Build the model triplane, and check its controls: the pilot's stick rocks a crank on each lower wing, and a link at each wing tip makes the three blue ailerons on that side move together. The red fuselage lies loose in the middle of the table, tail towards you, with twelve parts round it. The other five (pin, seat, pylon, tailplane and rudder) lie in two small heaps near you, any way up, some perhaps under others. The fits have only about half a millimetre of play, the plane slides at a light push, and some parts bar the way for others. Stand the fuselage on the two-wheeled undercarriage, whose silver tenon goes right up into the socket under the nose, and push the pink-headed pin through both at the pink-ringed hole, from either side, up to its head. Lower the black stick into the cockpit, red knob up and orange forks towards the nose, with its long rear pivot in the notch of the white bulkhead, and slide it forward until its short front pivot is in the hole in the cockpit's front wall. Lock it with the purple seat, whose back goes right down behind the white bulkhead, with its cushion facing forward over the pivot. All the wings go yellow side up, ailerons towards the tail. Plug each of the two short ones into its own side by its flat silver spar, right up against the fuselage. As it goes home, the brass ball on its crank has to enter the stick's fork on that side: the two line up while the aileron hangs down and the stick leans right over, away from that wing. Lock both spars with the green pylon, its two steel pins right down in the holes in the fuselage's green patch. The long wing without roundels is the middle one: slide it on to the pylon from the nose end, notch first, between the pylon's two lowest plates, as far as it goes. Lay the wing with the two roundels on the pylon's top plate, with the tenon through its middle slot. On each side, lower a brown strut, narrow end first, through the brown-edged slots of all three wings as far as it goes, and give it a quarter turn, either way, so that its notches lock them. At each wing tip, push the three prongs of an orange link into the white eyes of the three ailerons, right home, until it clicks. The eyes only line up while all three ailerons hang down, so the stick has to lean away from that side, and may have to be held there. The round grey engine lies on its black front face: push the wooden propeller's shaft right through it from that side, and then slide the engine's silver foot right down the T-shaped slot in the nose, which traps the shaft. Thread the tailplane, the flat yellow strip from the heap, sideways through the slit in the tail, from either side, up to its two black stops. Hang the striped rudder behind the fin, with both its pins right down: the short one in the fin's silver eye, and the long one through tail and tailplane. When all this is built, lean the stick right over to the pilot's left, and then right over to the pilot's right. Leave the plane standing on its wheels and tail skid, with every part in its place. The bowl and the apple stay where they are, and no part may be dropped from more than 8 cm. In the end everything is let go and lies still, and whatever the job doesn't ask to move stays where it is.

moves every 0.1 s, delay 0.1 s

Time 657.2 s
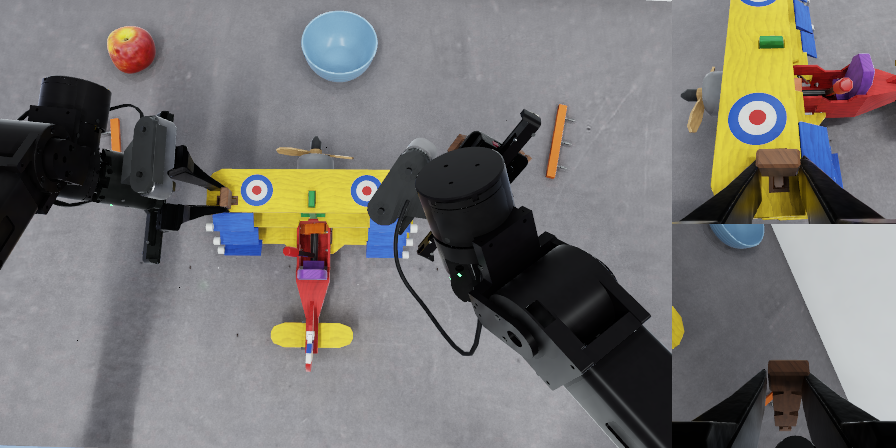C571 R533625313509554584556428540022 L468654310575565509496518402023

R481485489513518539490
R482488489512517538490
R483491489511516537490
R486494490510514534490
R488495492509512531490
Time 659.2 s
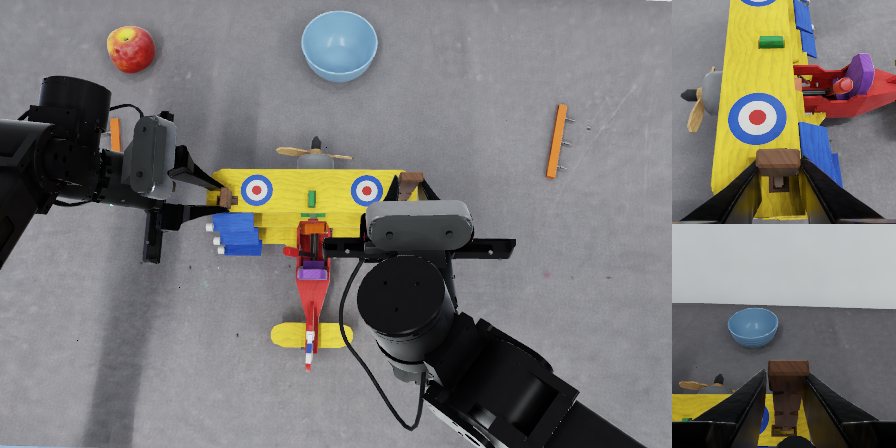C571 R520626304501535594600500499023 L468654310575565509496518402023

R500501500
R499503501
R499503501
R500502500
R500501500
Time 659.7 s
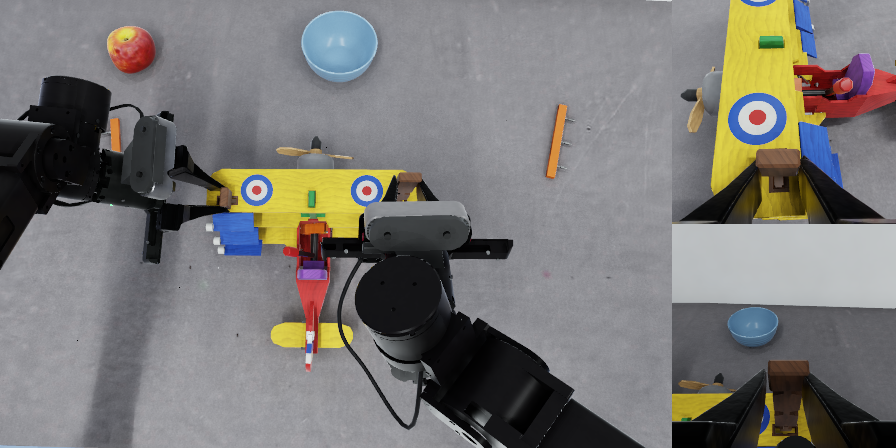C571 R520627305501535594600500499023 L468654310575565509496518402023

R500502500
R500502501499500500490
R500502501
R500502501
R500502501
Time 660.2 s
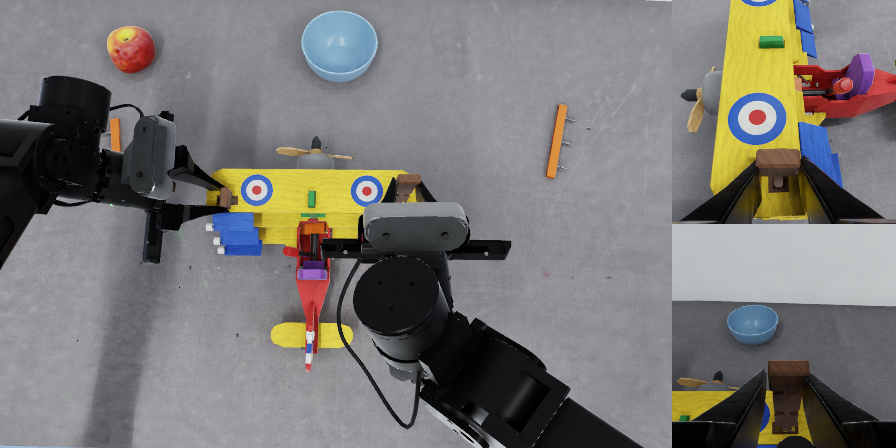C571 R520628305501535594600499499023 L468654310575565509496518402023

hold
hold
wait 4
R500503501
R500507501
R500510502
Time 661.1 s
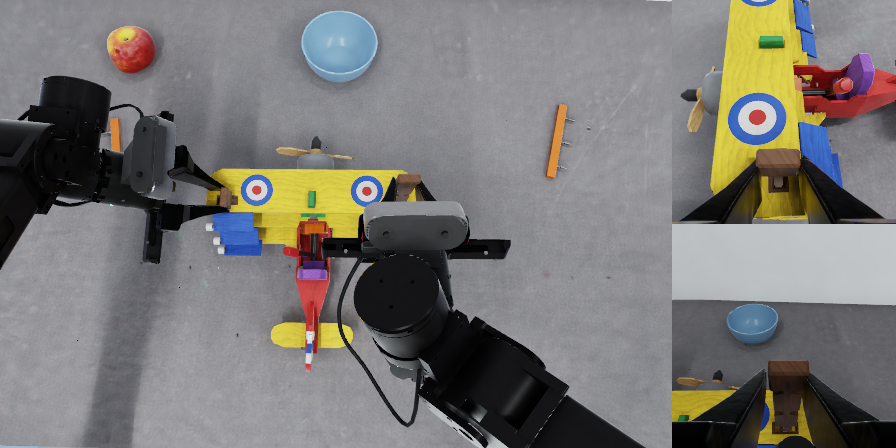C571 R520630305501535593600500499023 L468654310575565509496518402023

R500511502
R499511503
R499510503
R500508502
R500506501
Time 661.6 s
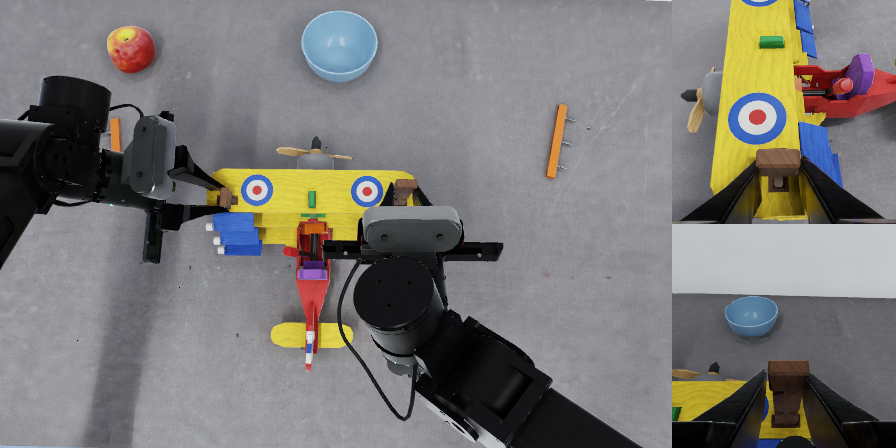C571 R520635306501536593600500499023 L468654310576565509496518402023

R500506501
R500505501
R500503501
R500503501
R499503501
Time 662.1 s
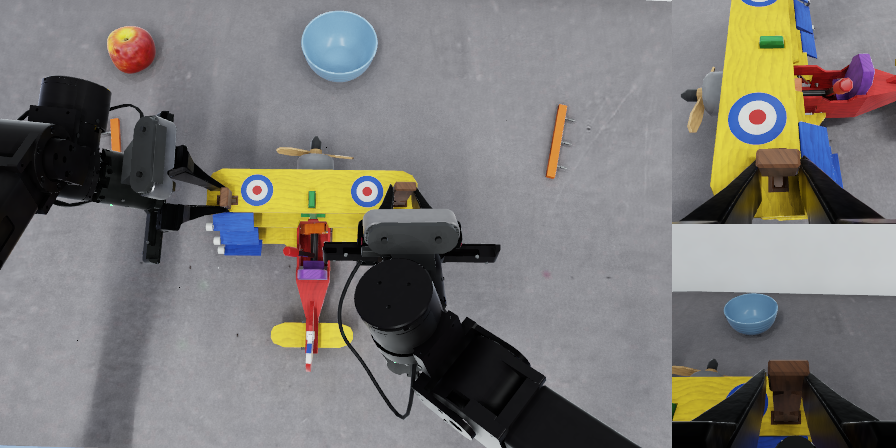C571 R520637306501536593600500499023 L468654310576565509496518402023

R500502501
R500501501
R500502501
R500502500
R500502500
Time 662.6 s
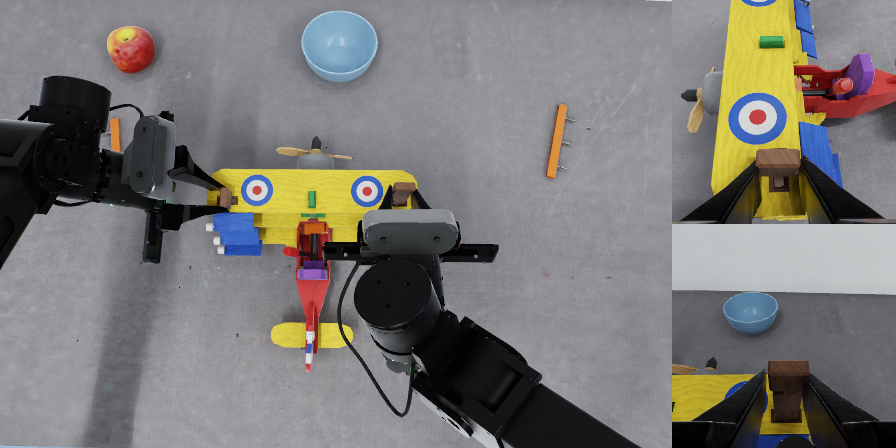C571 R520638307501536593600500499023 L468654310576565509496518402023

hold
hold
hold
hold
R500503501
R501506501
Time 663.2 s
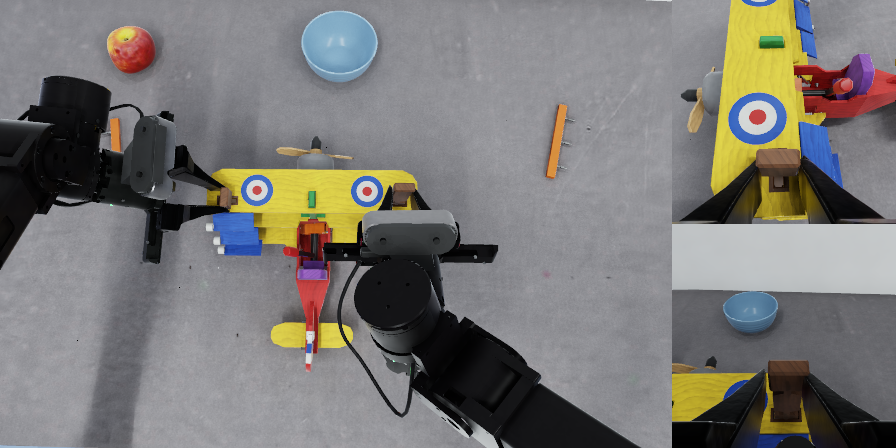C571 R520639307501535594600500499023 L468654310576565509496518402023

R500509501
R500510502
R500512502
R500512502
R500507502
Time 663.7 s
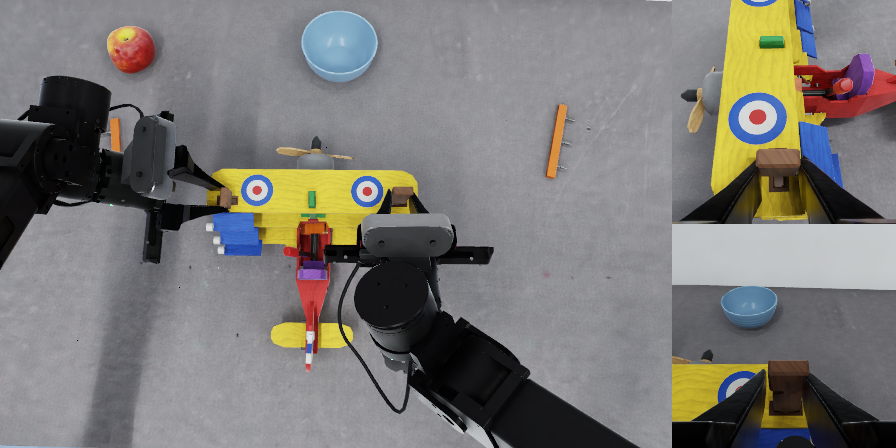C571 R520644308501535594600500499023 L468653310576565509496518402023

R500507502
R500507502
R500507501
R501505501
R501505501
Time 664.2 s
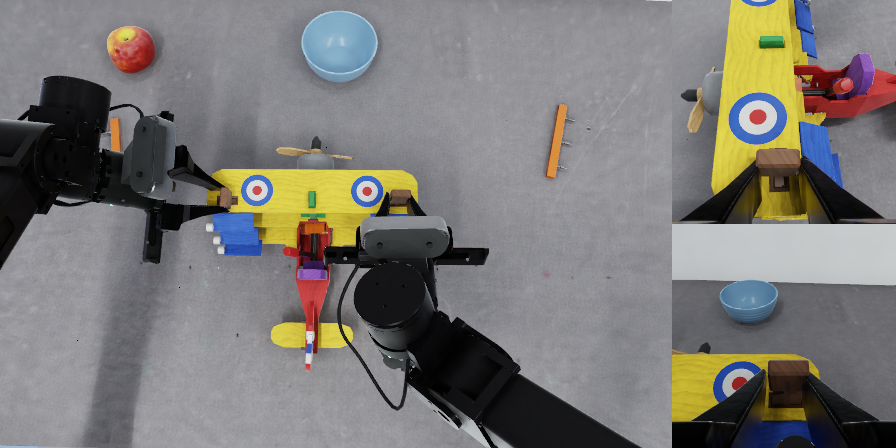C571 R520647308501535593600500499023 L468654310576565509496518402023

R500504501
R500503501
R501502501
R501502501
R500502500
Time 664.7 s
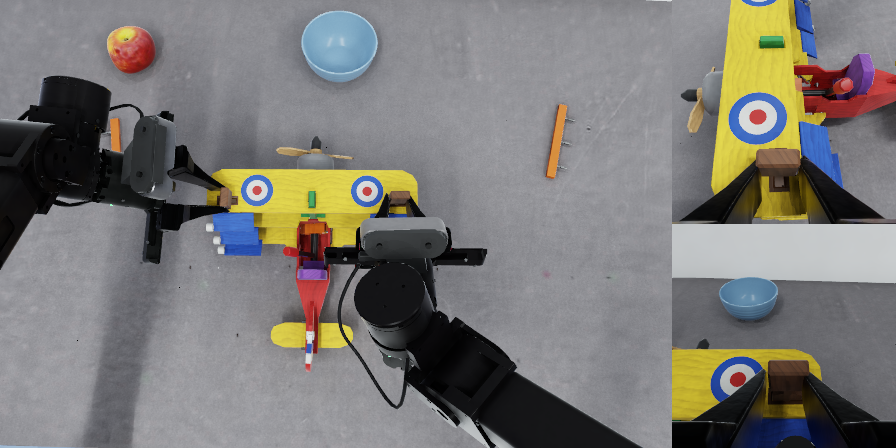C571 R520649309501536593600500499023 L468654310576565509496518402023

R500502500
R501502500
R501502500
hold
hold
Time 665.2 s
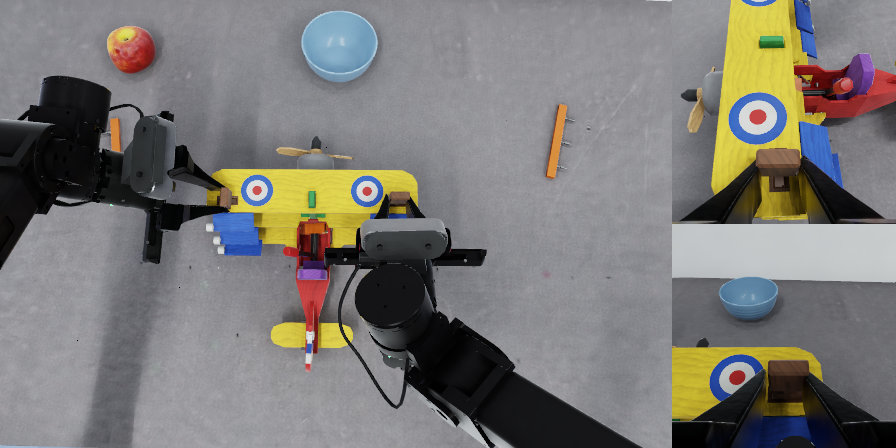C571 R520649309501535594600500499023 L468654310576565509496518402023

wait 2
R500504501
R501506501
R501507501
R500507501500501500490
R500508501
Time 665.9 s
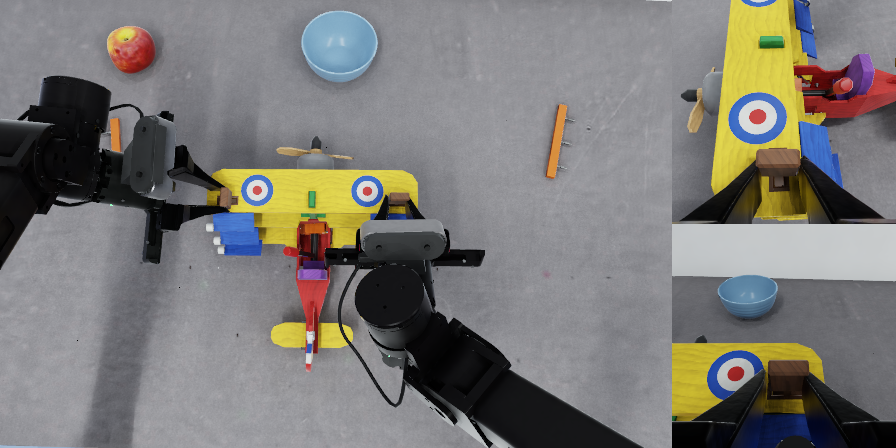C571 R520652309501535594600500499023 L468653310576565509496518402023

R501508501
R501504501
R500502501
R500502500
hold
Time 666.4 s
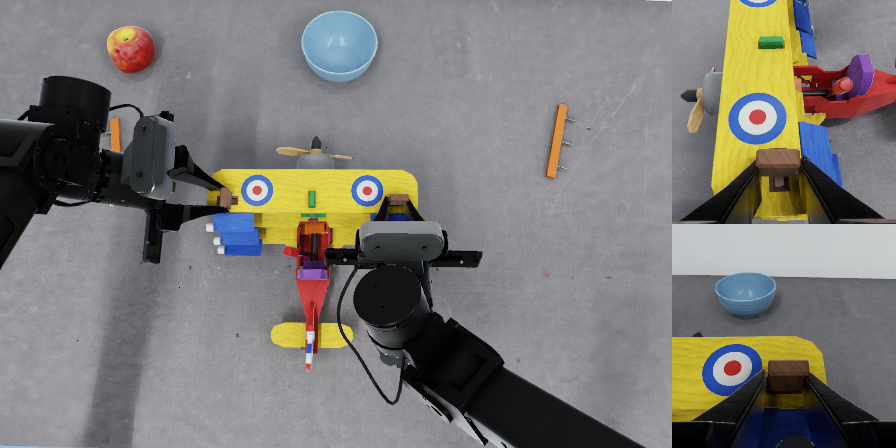C571 R520653310502535594600500498023 L468653310576565509496518402023

R500502500
R500502500
R500502500
R499502500
R499502499
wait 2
R500501500500494499490
R500501500500489498490
R499500499499484496490
R498500499500483495490
R498501499500483495490
R498500499500483496490
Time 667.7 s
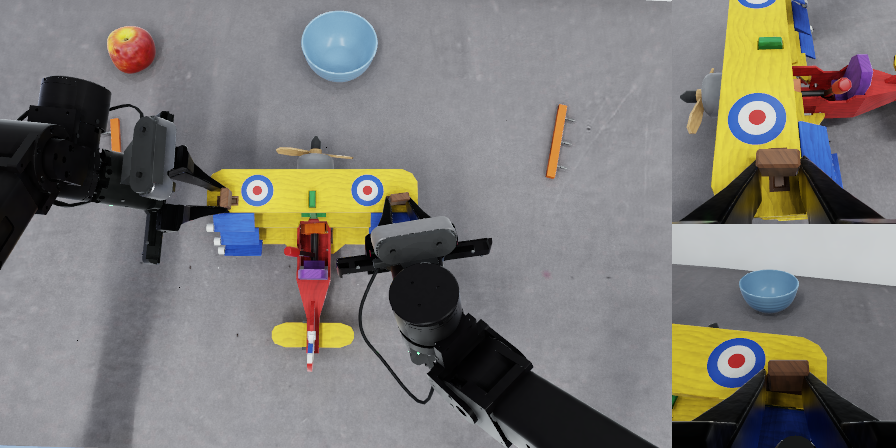C571 R520653310483535592598497519022 L468653310576565508496518402023

R498501499500482495490
R498501498501482495490
R497501498501482495490
R498501497501482495490
R498501497500482495490
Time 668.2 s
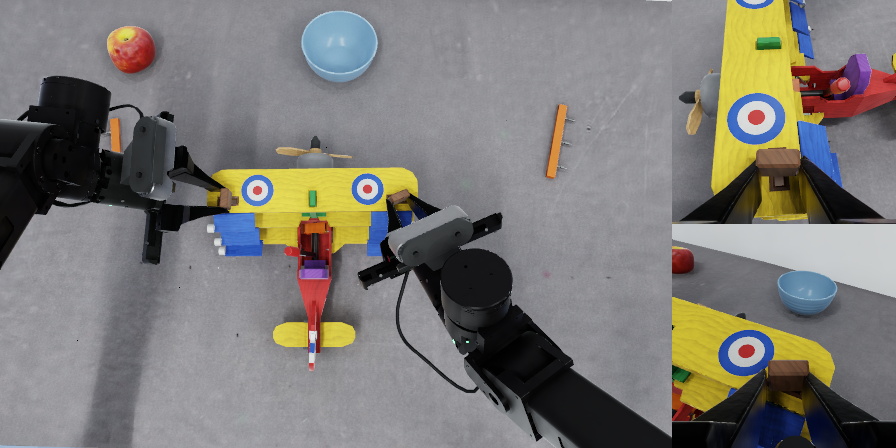C571 R520653310461536585589493544022 L468653310576565508496518402023

R498501497500483495490
R498502497500483495490
R499502497500483495490
R499502497500483495490
R499502498501483495490
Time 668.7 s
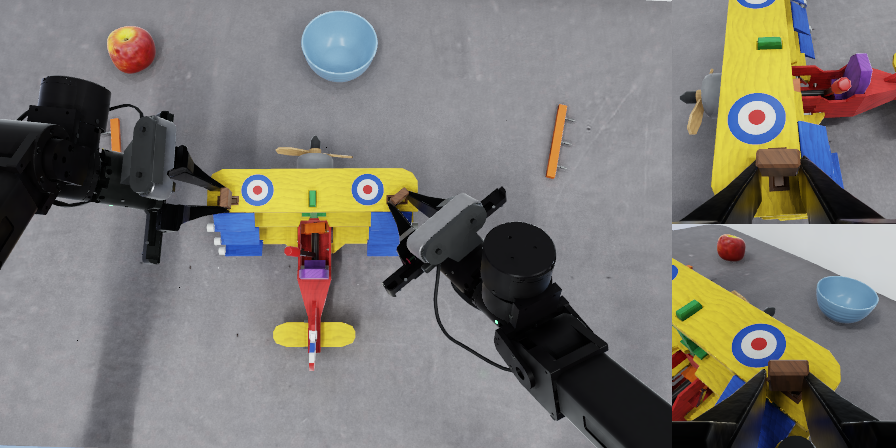C571 R520653310442539572574489566022 L468653310576565509496518402023

R499502498501483495490
R499502498500483495490
R499502498500483495490
R499502497501483495490
R499502497501483496490
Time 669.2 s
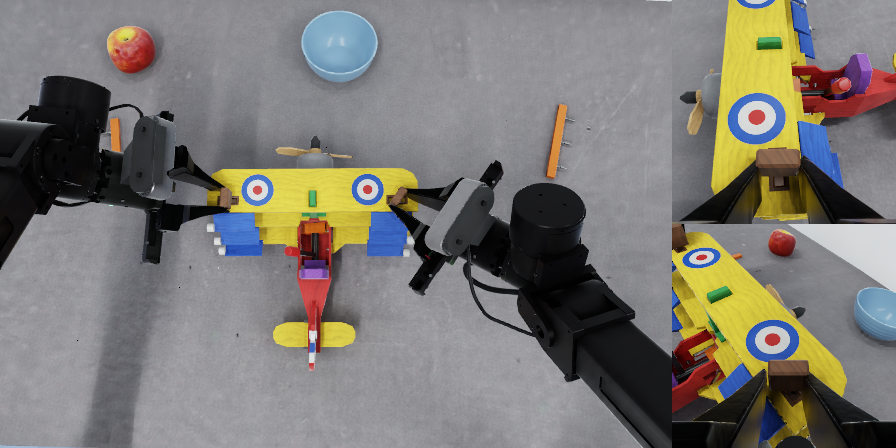C571 R520653310427542554553485584022 L468653310576565509496518402023

R499502497501484496490
R499502497500484495490
R500502497500483495490
R500502497501483496490
R500502497501483496490
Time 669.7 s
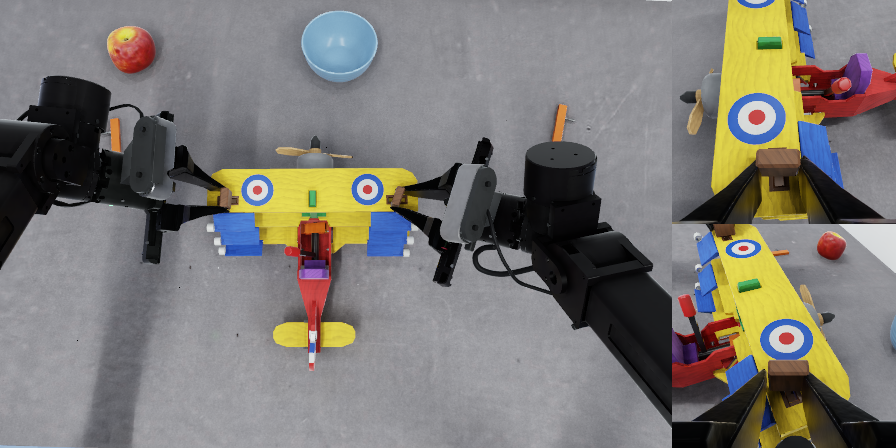C571 R520653310418546533528483594022 L468653310576565509496518402023

R499502497501483496490
R499502496501483495490
R499503496501483495490
R500503496501483496490
R500503496501489497490
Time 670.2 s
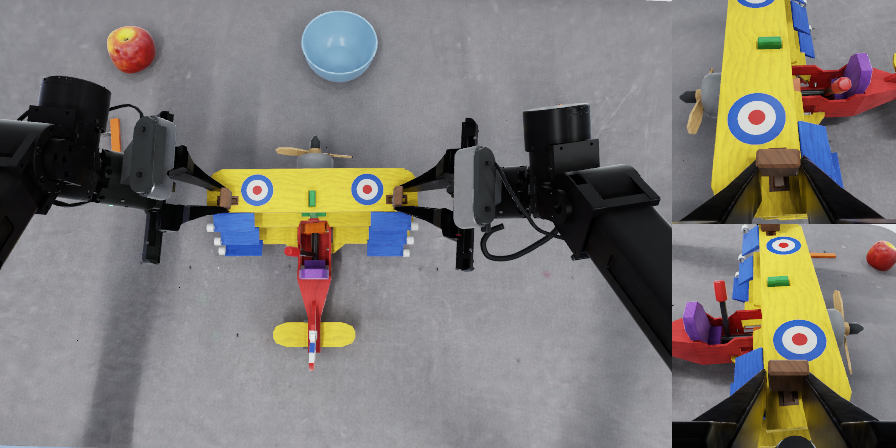C571 R520653310414550511502483599022 L468653310576565509496518402023

R500503496501495498490
R500502498
R499502498
R499502499
R500502499
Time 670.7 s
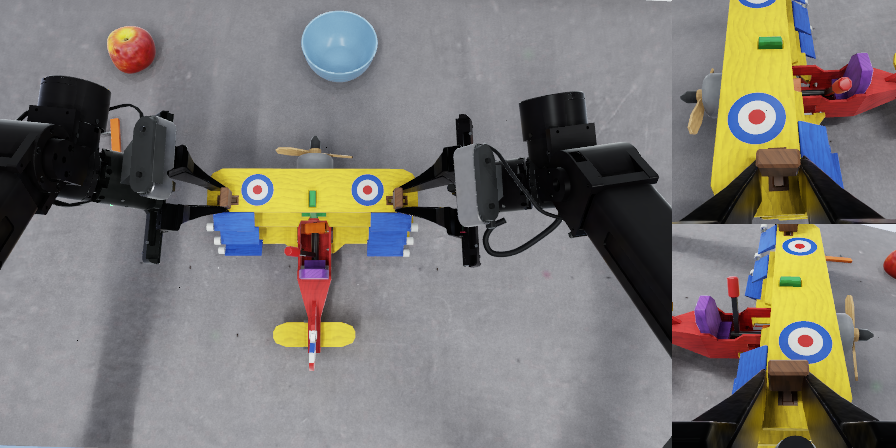C571 R520653309414550508498481598022 L468653310576565509496518402023

R500502499
R500502499
R500502499
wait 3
R500500500500500500514
R500499501501500500514
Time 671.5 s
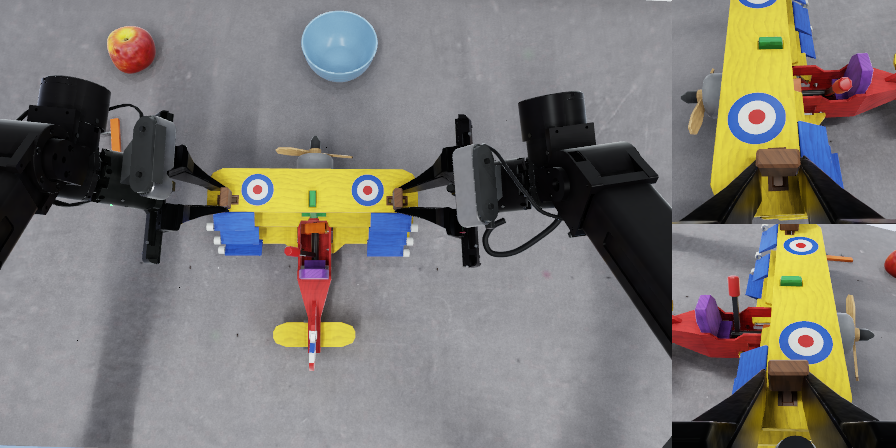C571 R520653309415552508498482598025 L468653310575565509496518402023

R500498501501500501509
R499496503
R507492502
R514487501
R522484502501503502500
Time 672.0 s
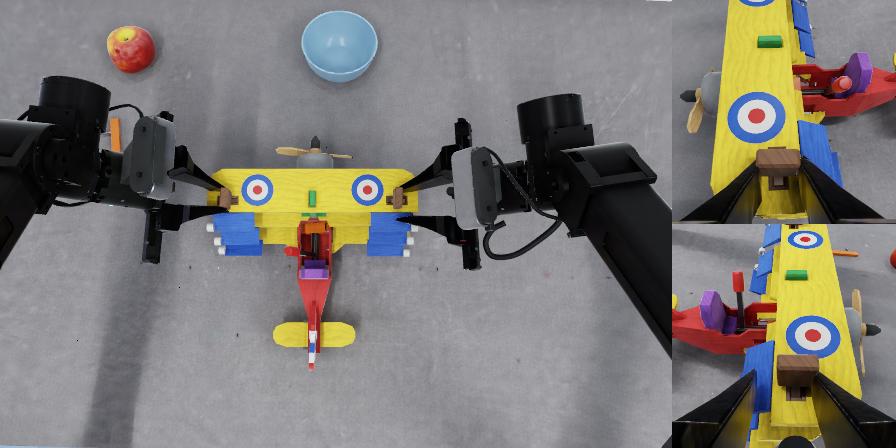C571 R522654308415553506497484599034 L468654310575565509496518402023

R524480504502506502500
R525481508502514503500
R526485511501521504500
R530491518499529504500
R533493522499533504500
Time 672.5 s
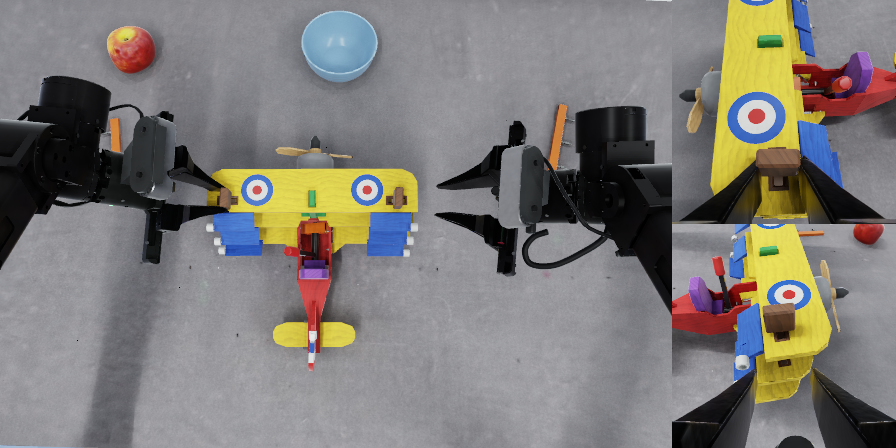C571 R535652310420554526524489596034 L468654310575565509496518402023

R536498523499536504494
R537500523499537504494
R537504524499538504500
R538506524500538504500
R539508524501538504500
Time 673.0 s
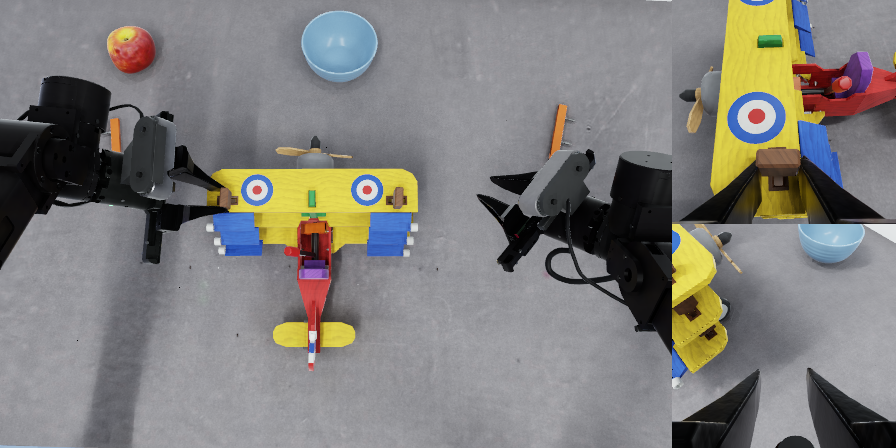C571 R552660317447558562574497567029 L468654310575565509496518402023

R540509524501538504500
R540512523501538504500
R539516522501538504500
R538521521501537503500
R537523522501536503500
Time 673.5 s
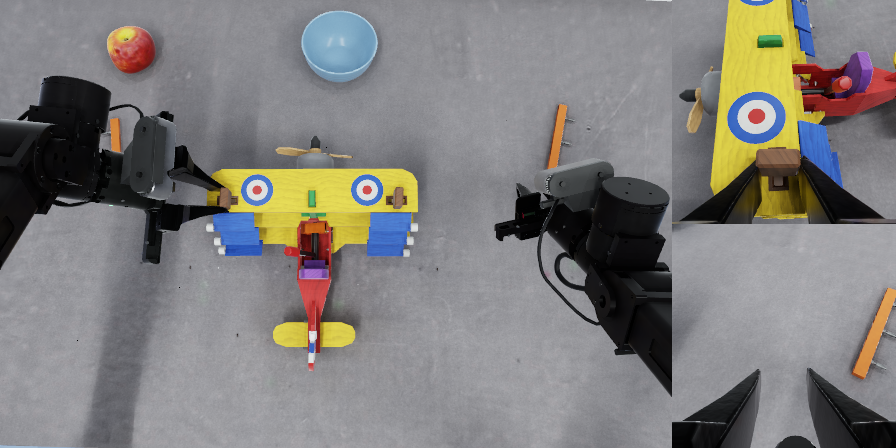C571 R571674324491564576599500512029 L468654310575565509496518402023

R530520519502529503500
R524514517504523503500
R516504515505516502500
R511499514506511502500
R507494512506507502500
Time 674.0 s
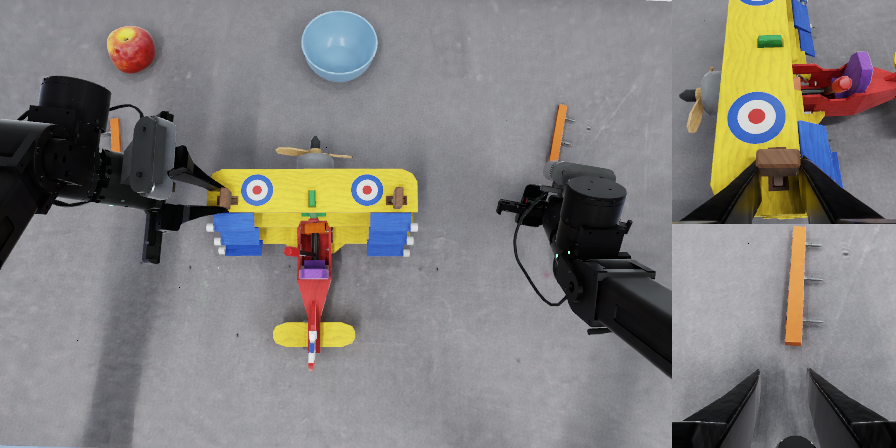C571 R582686327517568571597500477029 L468654310575565509496518402023

R504493511506505502500
R502490510505502501500
R500490509505500501500
R500489509505500501500
R500490508505500501500
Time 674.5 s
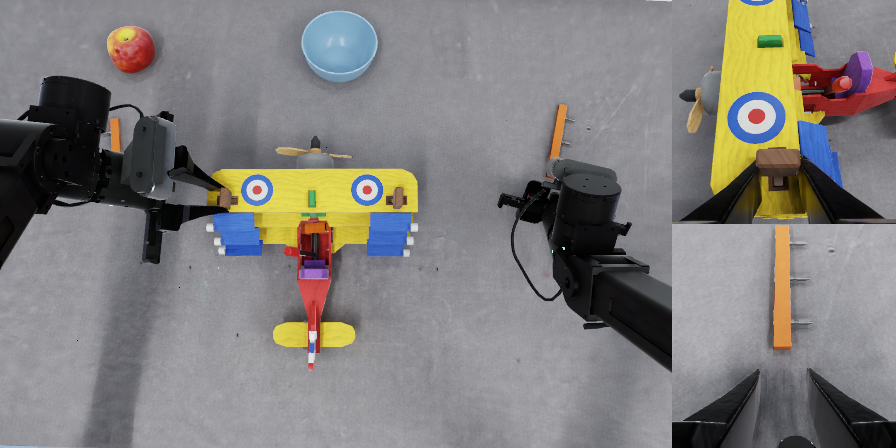C571 R583687327520568571596500473029 L468654310575565509496518402023

R500490508505500501500
R500490508505500501500
R500491507504500501500
R500494505503499501500
R500497502
R500498501
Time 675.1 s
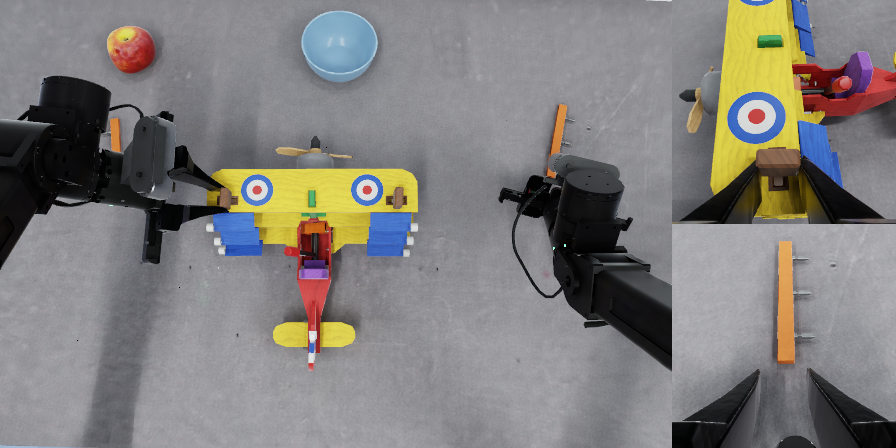C571 R583685330519565574596502473029 L468654310575565509496518402023

hold
hold
R501505506
R503510512
R504513514
R503512514
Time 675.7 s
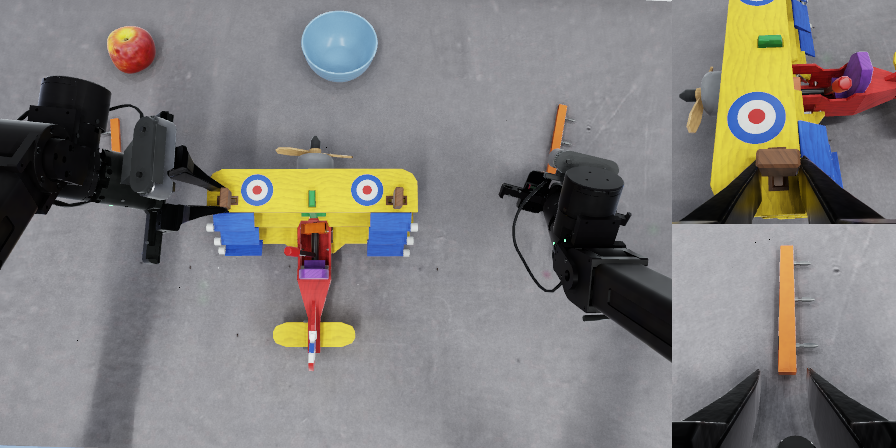C571 R584688333519565574596502473029 L468654310575565509496518402023

R503510513
R502509511
R501506506
R500503502
R500502501500500500476
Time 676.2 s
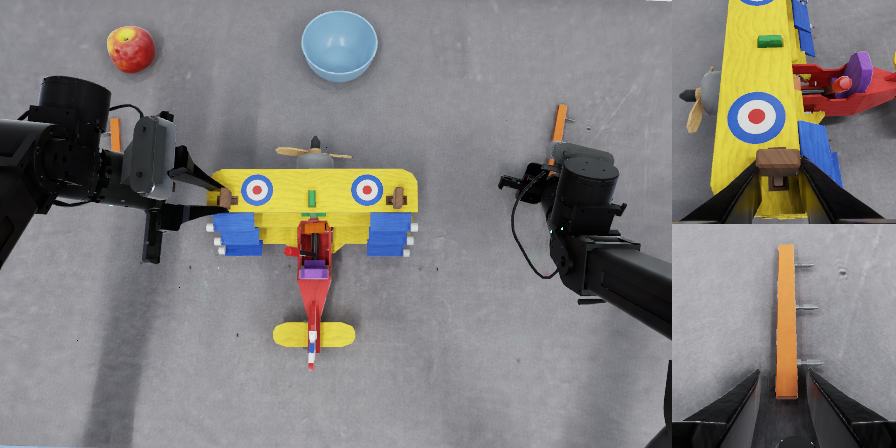C571 R585691337519565574596502473029 L468654310575565509496518402023

R500502501500500500476
R500502500500500500489
R500502500500500500494
R500502500500500500494
R500502500500500500494
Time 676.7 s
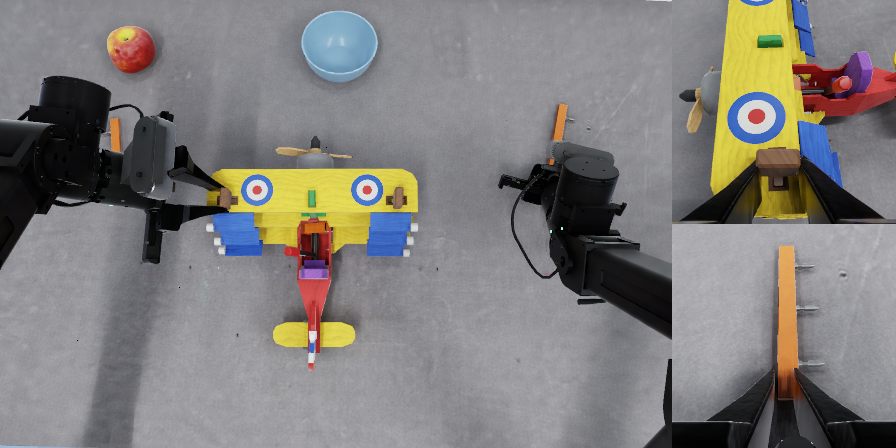C571 R585691337519564574596503473012 L468654310575565509496518402023

R500493499
R500484499
R500472499
R500464500
R500476499
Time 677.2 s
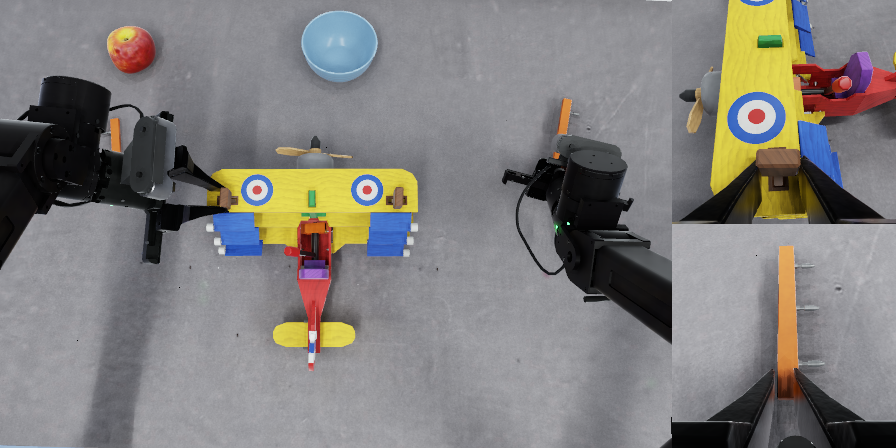C571 R585682337519564575596503473012 L468654310575565509496518402023

R500492499
hold
hold
hold
hold
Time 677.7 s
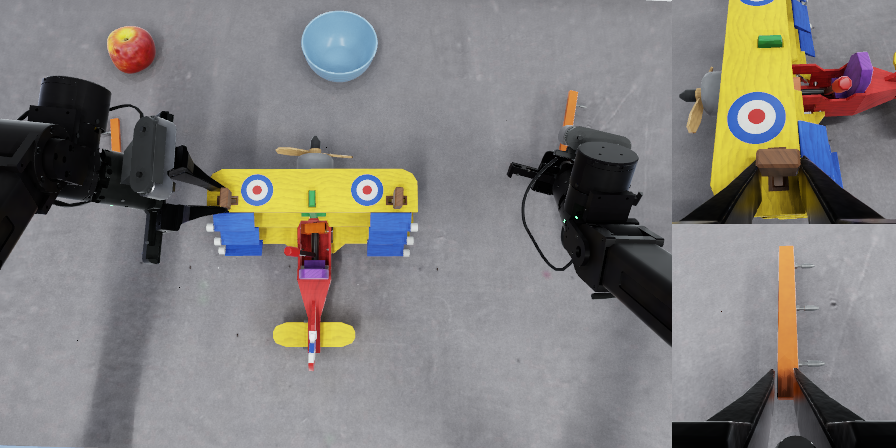C571 R585680337519564574596502473012 L468654310575565509496518402023

hold
R496493497497492492490
R492488494494484484490
R488483492493477478490
R486483490492474475490
R486484489491472474490
R486484489491470473490
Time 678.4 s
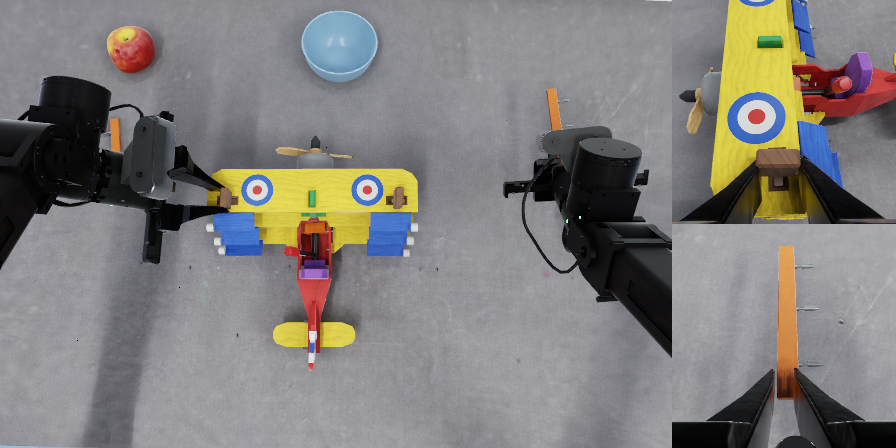C571 R580673333515567572595470507012 L468654310576565508496518402023

R486485489492470473490
R485486489492470472490
R485487489492469473490
R486487489493469473490
R486489489494469473490
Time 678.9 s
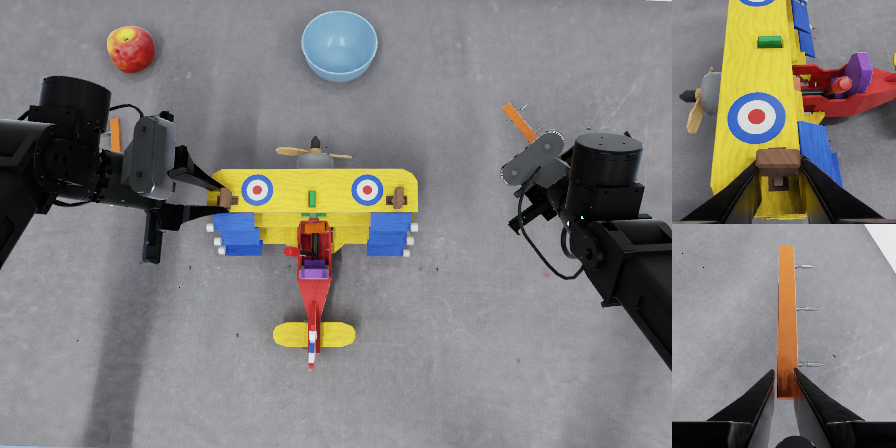C571 R574667328511571570560440552012 L468654310576565508496518402023

R485490489494468473490
R485490489494468474490
R485490489494468474490
R484491489495468475490
R485492488495468475490
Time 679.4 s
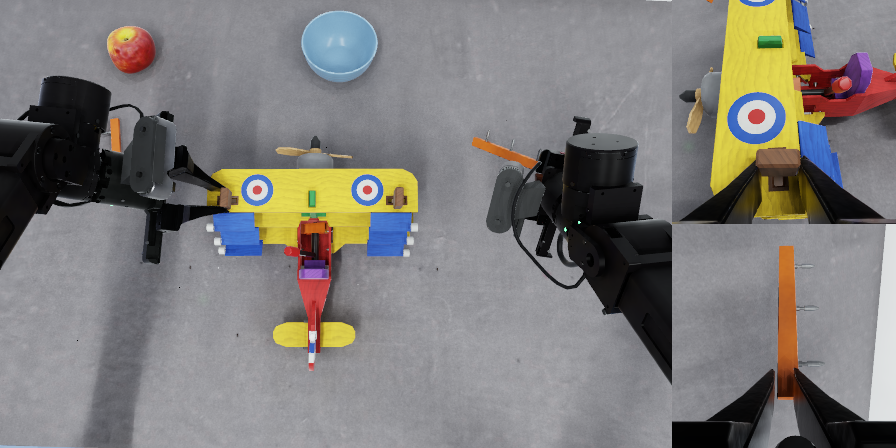C571 R568662324506574567500433574012 L468654310576565508496518402023

R486493488495468476490
R486493489496469476490
R486494489496470478490
R487494490497471479490
R488495490497473480490
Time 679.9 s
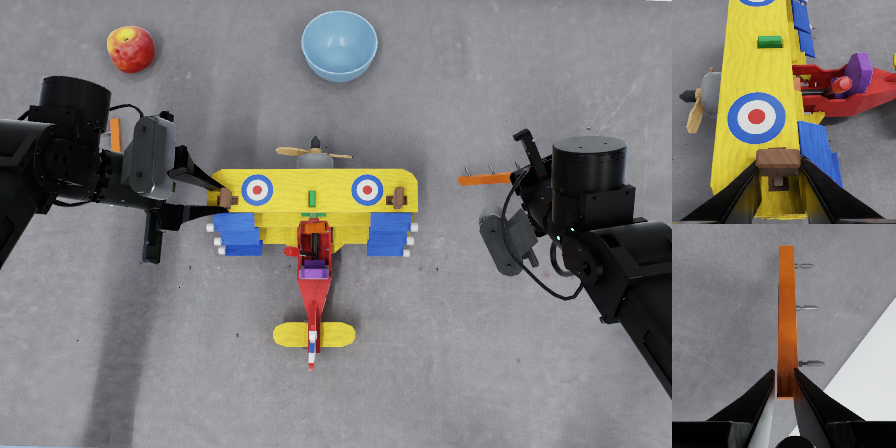C571 R562658319502576564444448564012 L468654310576565508496518402023

R488495490497473481490
R488496490497474482490
R489496490497475482490
R489497490498475483490
R490497490498475483490
